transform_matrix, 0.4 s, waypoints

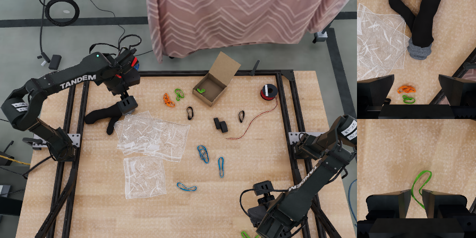R -222 -282 46, 0 0 -100, -97 -25 0, 18. L 195 224 143, 11 -12 -99, 89 45 4, 79. Camera -276 23 1043, 38 0 -92, -1 -100 0
right matrix: 0.249 -0.968 0.003 -0.222 -0.968 -0.249 -0.002 -0.282 0.002 -0.002 -1.000 0.046; gripper: 0.018
left matrix: -0.441 0.891 0.108 0.195 0.883 0.452 -0.125 0.224 -0.160 0.040 -0.986 0.143; gripper: 0.079

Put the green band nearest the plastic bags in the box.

right matrix: -0.109 -0.994 0.010 -0.189 -0.994 0.109 -0.018 -0.211 0.016 -0.012 -1.000 0.057; gripper: 0.000
left matrix: -0.441 0.891 0.107 0.195 0.883 0.452 -0.124 0.224 -0.159 0.040 -0.986 0.143; gripper: 0.080
